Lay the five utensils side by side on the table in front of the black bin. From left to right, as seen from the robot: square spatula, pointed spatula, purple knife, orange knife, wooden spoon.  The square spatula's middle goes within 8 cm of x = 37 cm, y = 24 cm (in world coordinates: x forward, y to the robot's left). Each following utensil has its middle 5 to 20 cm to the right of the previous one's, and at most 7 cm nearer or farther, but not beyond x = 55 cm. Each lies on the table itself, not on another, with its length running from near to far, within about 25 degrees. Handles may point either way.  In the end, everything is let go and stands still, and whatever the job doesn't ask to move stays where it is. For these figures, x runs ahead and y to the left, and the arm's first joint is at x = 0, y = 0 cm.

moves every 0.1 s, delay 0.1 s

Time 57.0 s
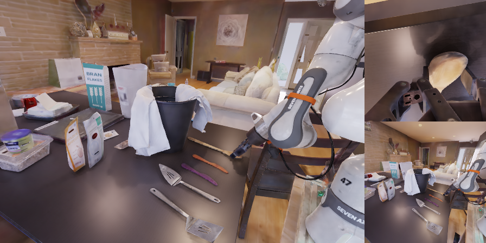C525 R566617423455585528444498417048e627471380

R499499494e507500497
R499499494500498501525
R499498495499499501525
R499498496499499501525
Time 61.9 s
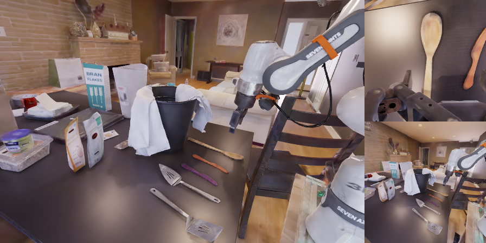C525 R561583419493599514445508417089e640456344

done
